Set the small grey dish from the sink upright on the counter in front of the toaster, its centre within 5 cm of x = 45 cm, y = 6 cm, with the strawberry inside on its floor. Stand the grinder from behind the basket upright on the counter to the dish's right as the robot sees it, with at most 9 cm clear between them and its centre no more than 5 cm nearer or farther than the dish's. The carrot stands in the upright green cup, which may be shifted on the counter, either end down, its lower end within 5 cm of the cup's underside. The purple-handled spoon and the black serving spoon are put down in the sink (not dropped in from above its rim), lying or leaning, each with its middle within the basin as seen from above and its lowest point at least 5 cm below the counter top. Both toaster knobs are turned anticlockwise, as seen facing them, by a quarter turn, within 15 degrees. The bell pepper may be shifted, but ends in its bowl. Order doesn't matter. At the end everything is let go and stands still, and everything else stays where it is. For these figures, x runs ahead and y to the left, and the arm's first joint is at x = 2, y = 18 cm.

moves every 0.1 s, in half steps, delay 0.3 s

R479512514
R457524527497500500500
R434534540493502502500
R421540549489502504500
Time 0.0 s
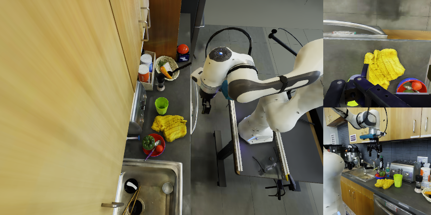C563 R556697348504600496496496400087e671612346

R415540554486502504500
R412538555485502506500
R410536551484504507494
R410536551482504509494
R411536549484504510490
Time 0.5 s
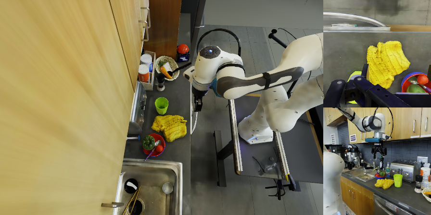C563 R546705355502600491494491401087e661610348

R410534551484504510495
R410534551484504510491
R409534552484504510500
R410536553486504511491
R409538555487504513500
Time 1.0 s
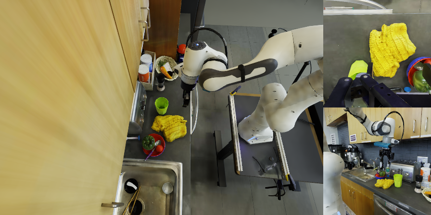C563 R532712364496598481491481402075e646608351

R409538555487504513491
R411538556487504513495
R409536558487504513491
R408538559489504514500
R408538559489504514491
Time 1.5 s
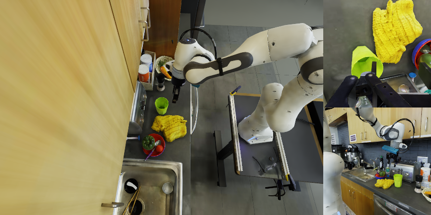C563 R519719372489595472489471405060e631609353

R408538559490504515500
R408540559490504515500
R410540561490504515500
R410540561490506515500
R410540561491506518500
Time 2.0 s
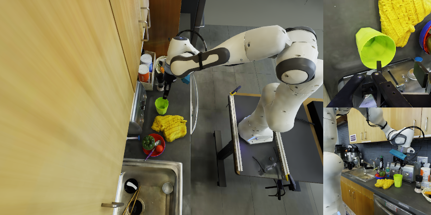C563 R507726380481592466488463408052e617613356

R429528546494504513500
R433526541494502513500
R437520534494502513500
R438518532493502512500
R451512525494500511500
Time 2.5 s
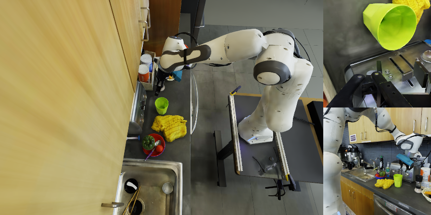C563 R494734389473588461487457411052e603620360

R457514522495500509500
R460510514495500509500
R463508511494500508500
R466508511494500508500
R467506512495498509500
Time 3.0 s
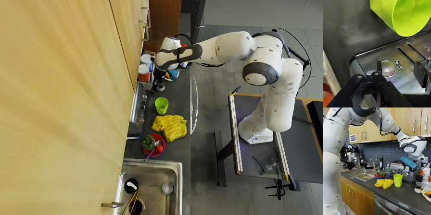C563 R487737393468586460487454412052e597624362

R470506512495498509500
R471506510495498509500
R472504509495500506500
R477500507495498506500
R481498505496498505500
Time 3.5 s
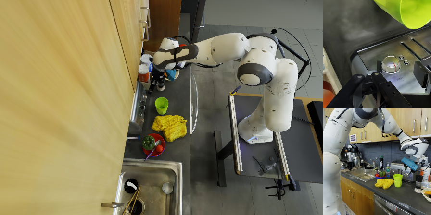C563 R484740395465584459487452413052e594627364

R483494502496498505500
R487494500496498505500
R488492498496498505500
R490492500496498505500
R492494501
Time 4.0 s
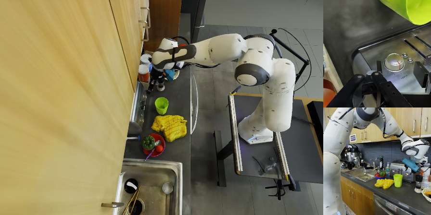C563 R482741396465584459487452413052e593628365

R493496502
hold
hold
hold
hold
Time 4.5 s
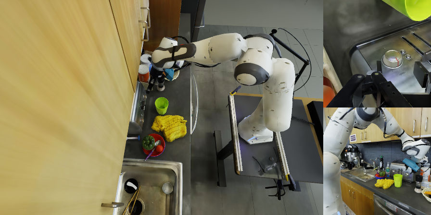C563 R481740396463582457489450414052e592629365

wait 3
R507488503503502505500
R514478509505502509500
R523468513510504513500
R534458515511508514500
R527484496514510514500
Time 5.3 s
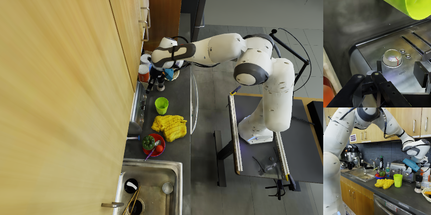C563 R480739396462582457490450414052e593628365

R516512477516510513500
R505538465515508510500
R496550463513506506500
R494548472510504503500
R496534486509504502500
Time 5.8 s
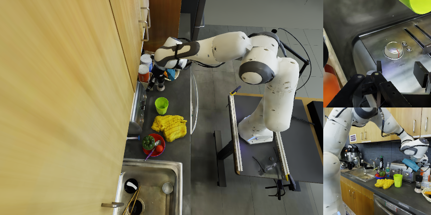C563 R480738397453580463491454412052e595626364

R497530495507502501500
R496526499506502499500
R493522497506502499500
R490520497507504501500
R487520497507504501500
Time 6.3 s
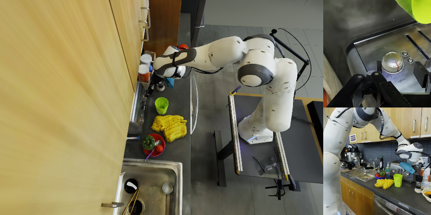C563 R479745392452581465491456411052e593627363

R486520499507502501500
R486522499507502501500
R486518501506502502500
R490514502506502502500
R492508504506502499500
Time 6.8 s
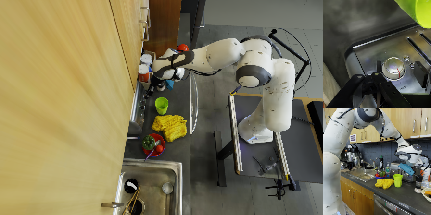C563 R477748391452581465490456411052e592629363

R495504506506502499500
R496502505506502499500
R496502505506502499500
R497504503
R499504502
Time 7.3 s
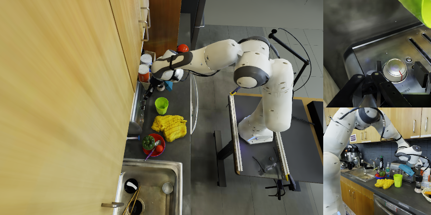C563 R476749391452581465491456411052e590630363

R502504501
R503502503
R503500503
R505500504
R504500501
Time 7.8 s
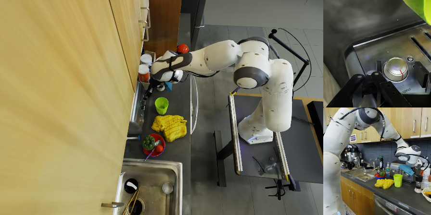C563 R476750391452581467490458410052e590630362

hold
hold
hold
hold
hold
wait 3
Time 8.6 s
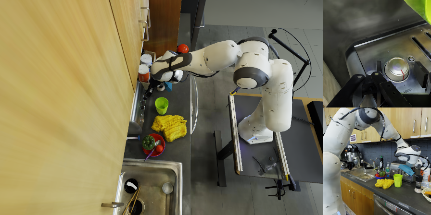C563 R476750391452581468490458410052e590630362

hold
R503498500500500500460
R503498500500500500460
R500498500500500500460
R500498500500500500462
R500498500500500500464
R500498500500500500464
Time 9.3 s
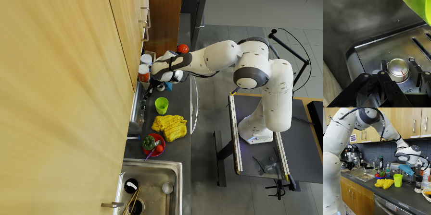C563 R476750391452582468490458410038e590630362

R500498500500500500464
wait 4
R502498501516498500490
R502498501530496498490
R500498503542496498490
R500498503550494499490
R500498503550494499490
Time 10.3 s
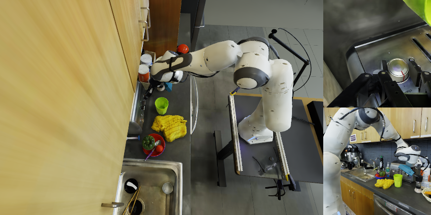C563 R476750391453583471490462408037e590630361

R502498504550494499490
R502498504550494499490
R502498504550494499490
R502498504551494500490
R502498504550494499490
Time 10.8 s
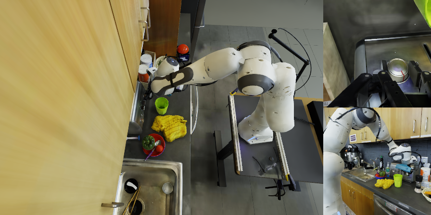C563 R476750392455589497493493400037e590629352

R502498504550494499490
R502498504551492498490
R502498504537494499490
R500498503523496500490
R500498503512498502490
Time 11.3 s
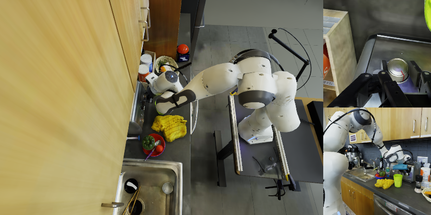C563 R476750392456587523497524403037e588630340

hold
hold
R502498501503498503516
R502498501502498501516
R502498501502498501516
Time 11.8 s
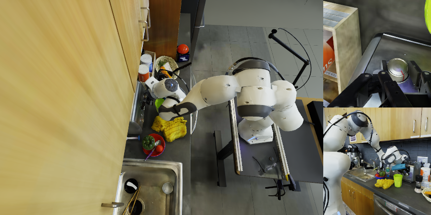C563 R476750392456585530498533406037e586633332

R503502500501500498509
R504504495
R501504496
R500504500
R502504504
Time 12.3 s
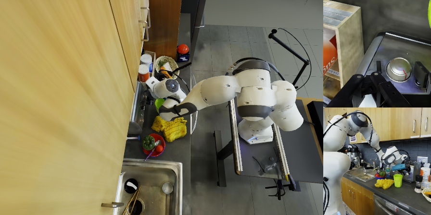C563 R476749392455583532498535406053e586633332

R501504506
R500504503
R499504502
R501498498483502499500
R503492497469502500500
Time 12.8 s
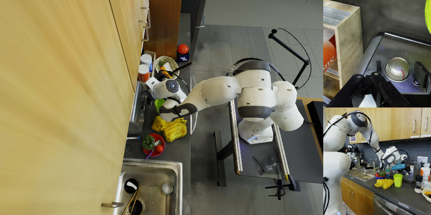C563 R476749392455584532498535406053e587632333

R501484496455504505500
R500468497448504507500
R497458497447504508500
R494456495446502510500
R490466490446502510500
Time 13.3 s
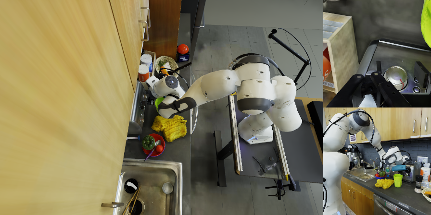C563 R478752393458588520495520402053e588630341

R489478488447502508500
R485488490447502508500
R480494489450504508500
R476498491448504510500
R471504492450506511500
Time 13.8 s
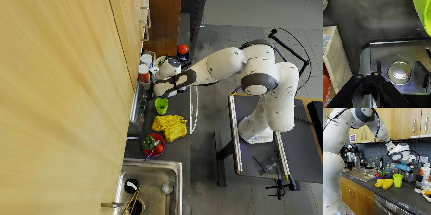C563 R480749393456589491491486401053e592627356

R471506494464504509500
R472506500481502508500
R473504499491500505500
R474498494495500506500
R477496497497500507500
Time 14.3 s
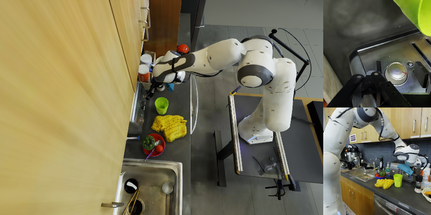C563 R479750392454583469488460409053e592628363

R480496499498502506500
R486498504
R492500507
R495502506
R497502503
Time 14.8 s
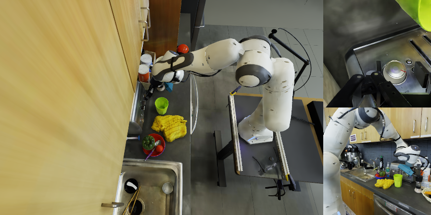C563 R477749390452582468489458410053e591629364

hold
hold
hold
R502500501500500500460
R502500501500500500460
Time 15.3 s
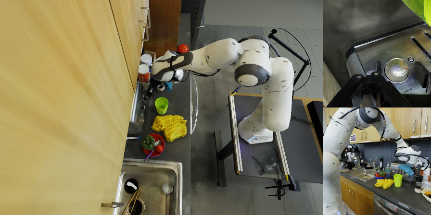C563 R476750391452581467490458410053e591630365

R502500501500500500460
R502500501500500500461
R501500498500500500465
R501500498500500500465
R501500498500500500465
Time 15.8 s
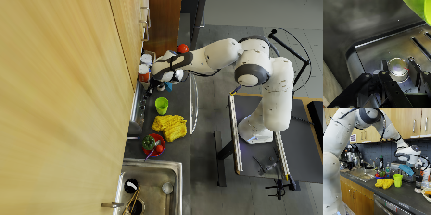C563 R476750391452581468489458410036e591630364

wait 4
R500500500514498499490
R502500501530496498490
R502500501544494497490
R500500503554494497490
R500500503555494496490
R500500503555494496490
R502500504553494494490
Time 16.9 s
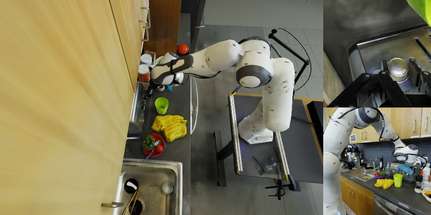C563 R476750391452585479491472404036e591629361

R502500504553494494490
R502500504553494494490
R502500504553494494490
R502500504555494496490
R502500504554494497490
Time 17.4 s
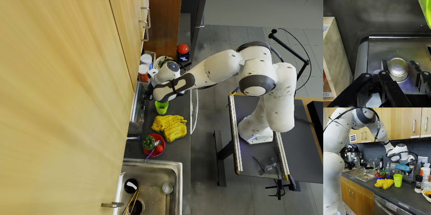C563 R476750392454589506495505400036e590629350

R502500504538496497490
R502500504524498499490
R500500503513500497490
R500500503507500498490
hold
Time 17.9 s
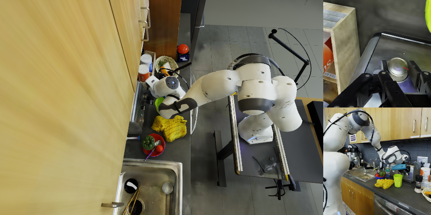C563 R476750392455585529499531405036e587631336

hold
hold
R500500503504500498516
R500500503504500498516
R500500503504500498516
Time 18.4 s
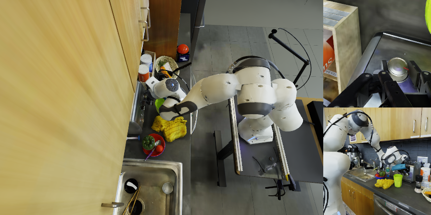C563 R476750392455584530499533406036e587632334

R500498503503502500510
R500498503
R502496501
hold
hold
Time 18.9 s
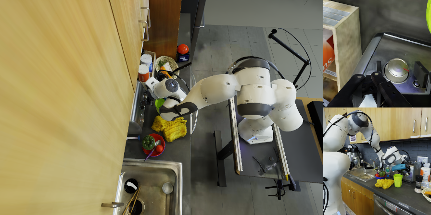C563 R476750392455584531499534406052e586632333

hold
hold
hold
R515478491
R527456483
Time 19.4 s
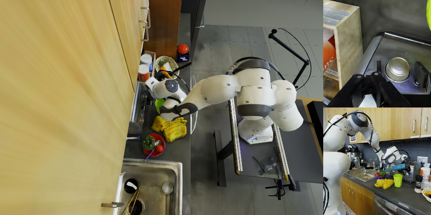C563 R476749392455584531498534406053e587632333

R537442471491500498500
R544438458480500496500
R548448447462500493500
R548456444451502491500
R543462437442502492500
R534466430438502494500
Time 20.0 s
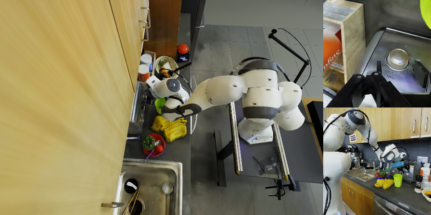C563 R478742390455584530497532405052e592628332

R526470423437500495500
R519470423438498496500
R507472421442498499500
R500474420442498499500
R493480420442498502500
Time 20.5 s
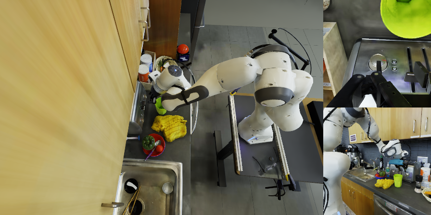C563 R484740382461592507492504400052e599621341

R488482423442498502500
R482486426442498505500
R475488429442498505500
R469494436447498506500
R464500445454498506500
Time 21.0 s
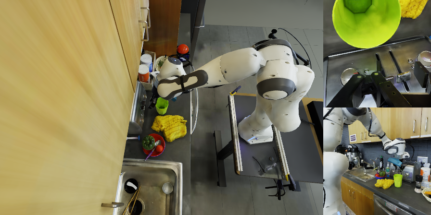C563 R486739369464589474487467406052e601620346

R463502454461498507500
R466500465471498507500
R467498471475496508500
R469494472477496510500
R469492472477496510500
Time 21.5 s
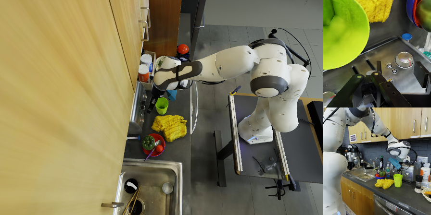C563 R484741361463580453484445418052e597622349

R467492474475498508500
R467494474475498508500
R468492476477498510500
R472490480481496510500
R474486484487496510500
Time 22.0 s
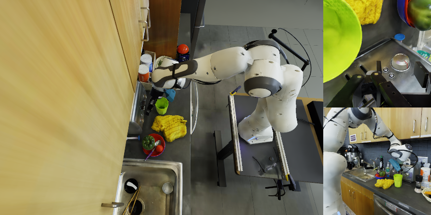C563 R482743358463575445483436425052e594625351

R477484487491496511500
R477480487491496511500
R479480485491496511500
R485484490494496508500
R490492497496498505500
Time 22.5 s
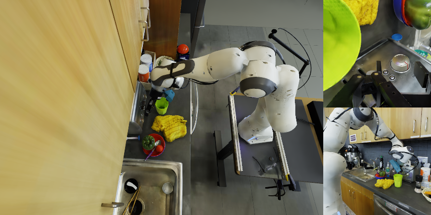C563 R481744357462572441483432428052e592627352

R496496499
hold
hold
hold
hold
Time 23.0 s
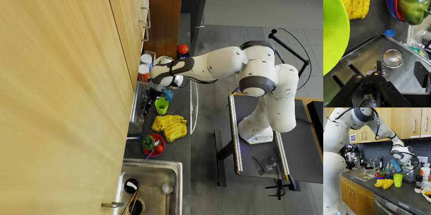C563 R478741356461568439487430430052e591627353

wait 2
R495512491
R490522481
R488522483
R487526481
R484526485
R483524486
R483518492
R485518493
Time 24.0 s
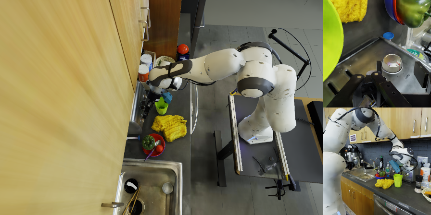C563 R478744352462568437487429431052e589629352

R487516494506502502500
R485518493506502502500
R486518491506502502500
R486520491506502502500
R488516496506502499500
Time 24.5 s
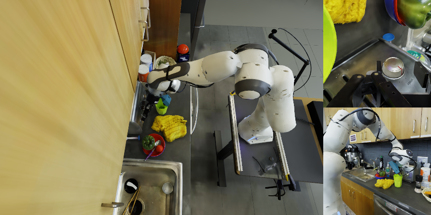C563 R476747350462567437488428432052e587630352

R490512500506502499500
R492508501506502499500
R493506502506504499500
R494504501506504499500
R496506502506504499500
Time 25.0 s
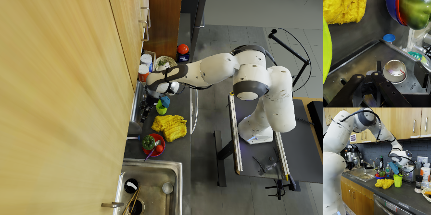C563 R475749348462567436488428432052e586631351

R497504500
hold
hold
hold
hold
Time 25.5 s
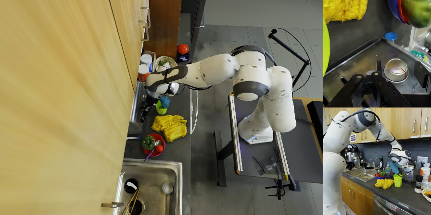C563 R474749348461568438488430430053e586632351

hold
hold
hold
hold
hold
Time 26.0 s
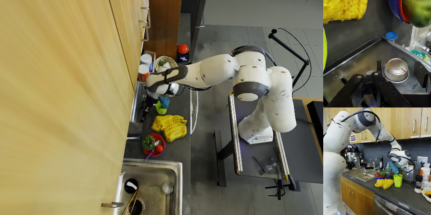C563 R474749348460569439487430430053e586632351

hold
hold
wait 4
R501498498500498500460
R501498498500498500460
R501498498500498500460
